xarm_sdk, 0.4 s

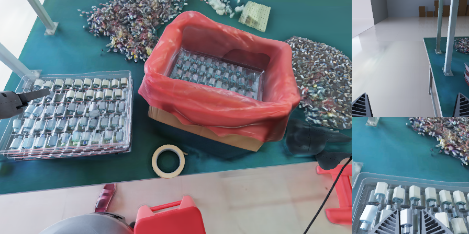R 684 -79 129, 71 -9 -70, 1 -99 14, 27. L 341 273 276, 94 3 -35, 2 -100 -3, 119. Camera 365 -429 547, 45 -10 -89, -10 -99 6
right.set_servo_cartesian([683.6, -79.1, 129.3, 168.4, -44.3, 9.0])
right.set_gripper_position(191)
left.set_servo_cartesian([340.6, 273.1, 276.2, -175.3, -69.2, -3.3])
left.set_gripper_position(841)

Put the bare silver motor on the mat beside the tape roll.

right.set_servo_cartesian([688.5, -78.1, 124.2, 168.3, -44.3, 9.1])
right.set_gripper_position(194)
